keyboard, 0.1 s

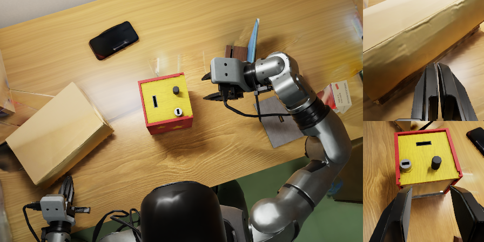R 57 747 219, -78 62 -5, -6 0 100, 36. L -284 894 20, -1 36 93, 100 2 1, 0. Camera 942, 0 98 19, 100 0 0

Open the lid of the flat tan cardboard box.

R> x1 L> a1 f2 s1
